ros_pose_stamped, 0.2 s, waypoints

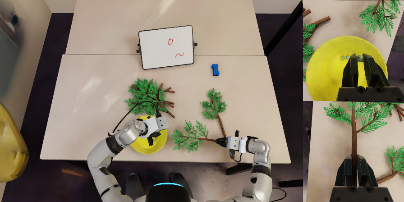R 282 -229 71, 25 79 -56, 96 -13 25, 9. L 303 32 113, 16 -49 -86, -95 -32 1, 11. Camera 59 41 1008, 40 3 -92, 3 -100 -1
right_pose: {position: {x: 0.2824, y: -0.2289, z: 0.0710}, orientation: {x: -0.625, y: -0.624, z: -0.417, w: 0.216}}
right_gripper: {position: 0.0086}
left_pose: {position: {x: 0.3026, y: 0.0323, z: 0.1130}, orientation: {x: 0.785, y: -0.560, z: 0.214, w: 0.159}}
left_gripper: {position: 0.0108}

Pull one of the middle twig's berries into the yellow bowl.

right_pose: {position: {x: 0.2823, y: -0.2289, z: 0.0708}, orientation: {x: -0.624, y: -0.624, z: -0.418, w: 0.217}}
right_gripper: {position: 0.0000}
left_pose: {position: {x: 0.3070, y: 0.0449, z: 0.0854}, orientation: {x: 0.790, y: -0.552, z: 0.213, w: 0.159}}
left_gripper: {position: 0.0094}
